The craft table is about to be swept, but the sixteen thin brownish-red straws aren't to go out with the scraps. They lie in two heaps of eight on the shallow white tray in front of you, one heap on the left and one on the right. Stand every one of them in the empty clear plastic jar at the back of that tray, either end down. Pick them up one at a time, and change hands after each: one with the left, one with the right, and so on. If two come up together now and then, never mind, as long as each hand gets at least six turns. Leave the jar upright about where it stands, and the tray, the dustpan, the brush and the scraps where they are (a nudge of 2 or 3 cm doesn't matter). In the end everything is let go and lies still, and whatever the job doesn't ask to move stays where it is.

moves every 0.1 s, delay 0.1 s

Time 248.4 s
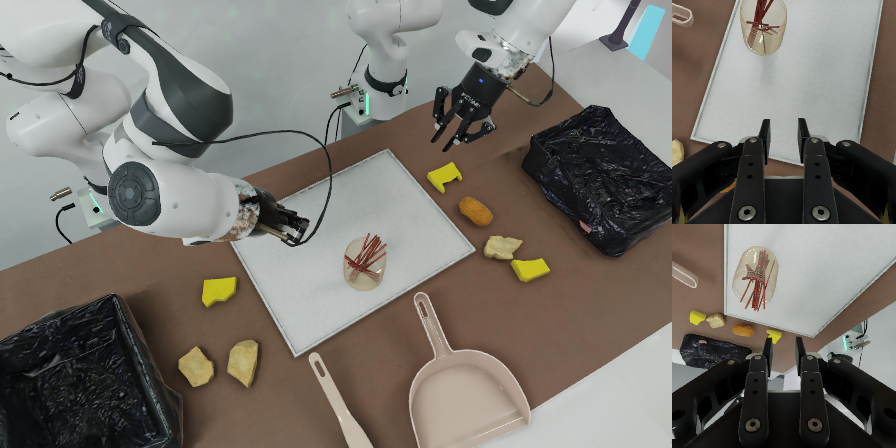C559 R483672357543582537424511564026e372606418 L552680405458587473429487570026e540605535

R460485490491505503500
R469492492494503502500
R481499494497502501500
R490503497
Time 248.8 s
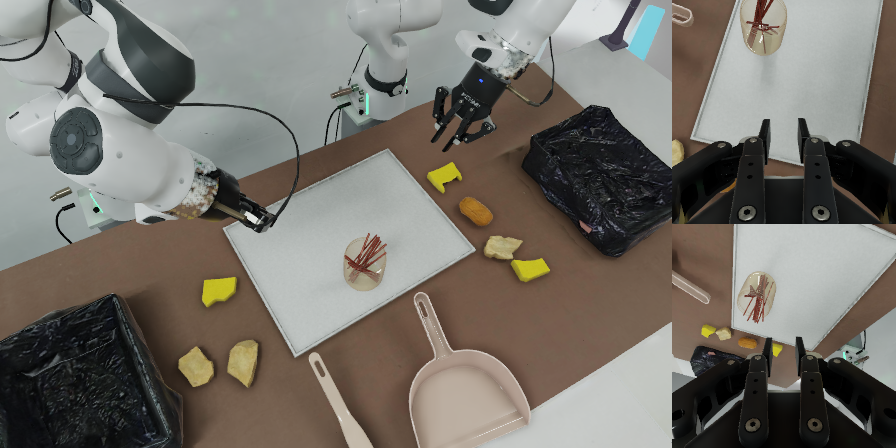C559 R472666354542587527426515566026e364604426 L552680405458587473429487570026e540605535

R495504498
R497504499
R498503498
R498502498
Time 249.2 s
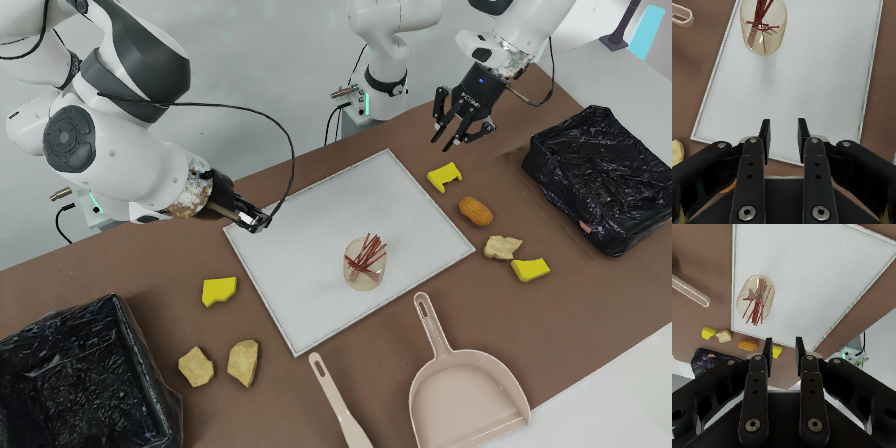C559 R470666354542587527427515566026e363604427 L552680405458587473429487570026e540605535

R499502498
hold
hold
hold
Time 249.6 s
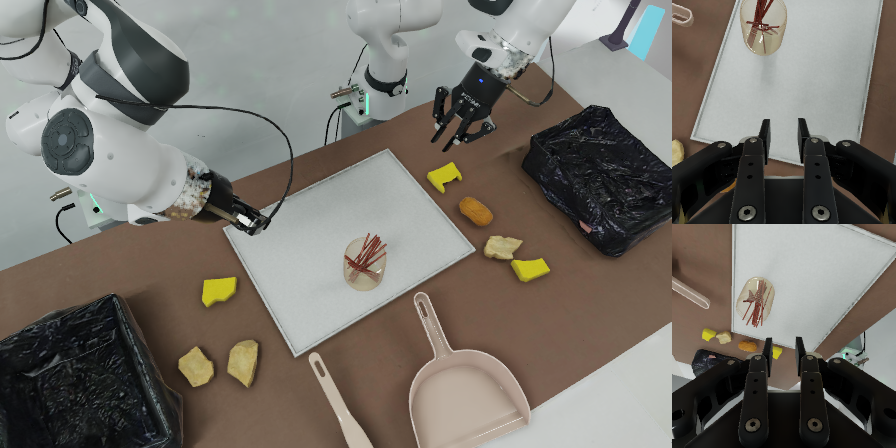C559 R470667354542587526427515567026e363604427 L552680405458587473429487570026e540605535

hold
hold
hold
hold
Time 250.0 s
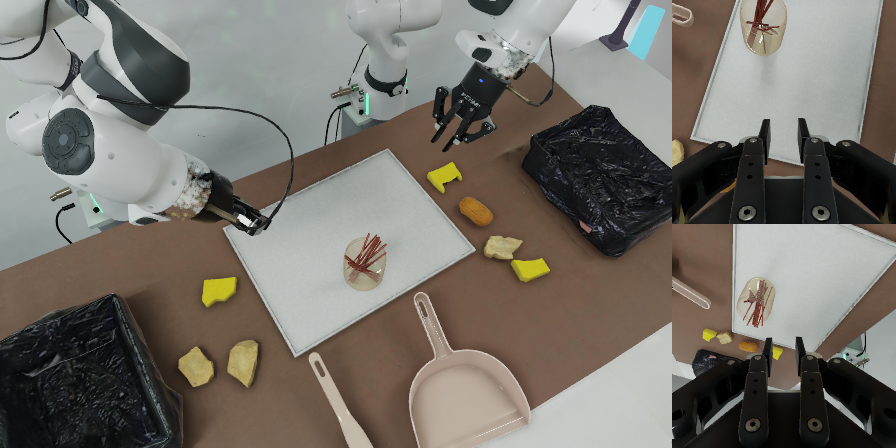C559 R470667354542587526427515567026e363604427 L552680405458587473429487570026e540605535

hold
hold
hold
hold
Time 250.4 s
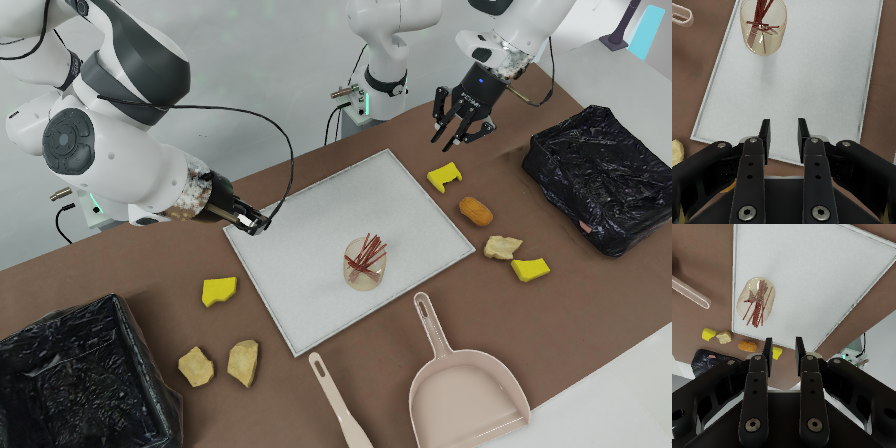C559 R470667354542587526427515566026e363604427 L552680405458587473429487570026e540605535

hold
hold
hold
hold
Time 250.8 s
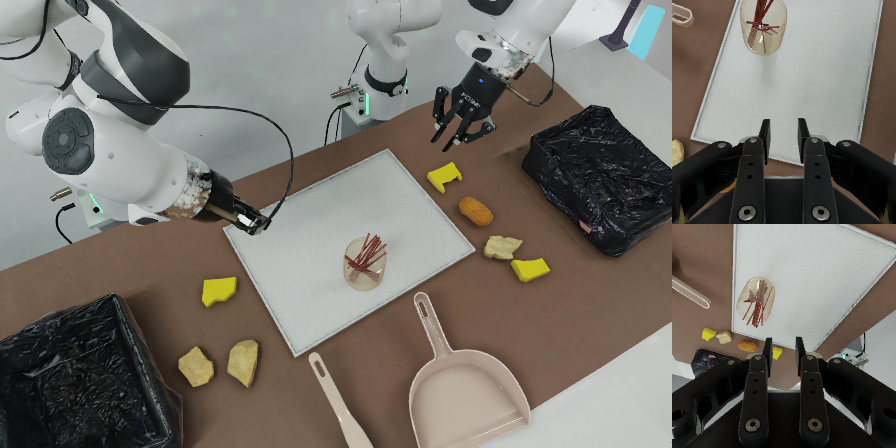C559 R470667354542587526427516566026e363604427 L552680405458587473429487570026e540605535

hold
hold
hold
hold
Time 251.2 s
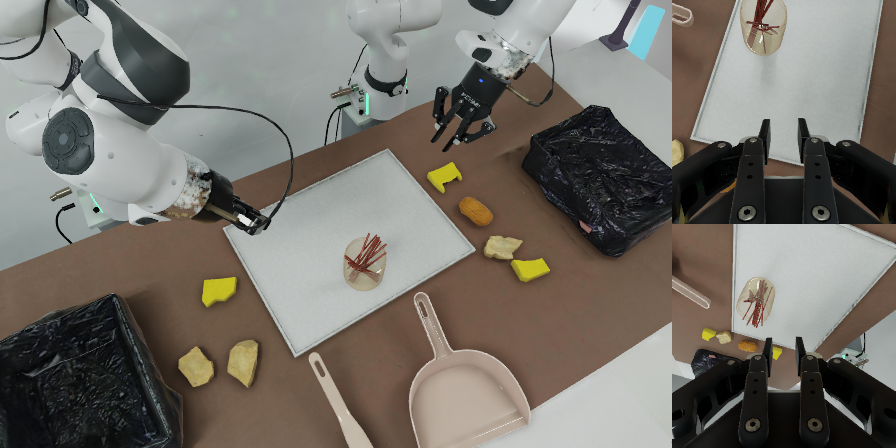C559 R470667354542587526427516566026e363604427 L552680405458587473429487570026e540605535

done
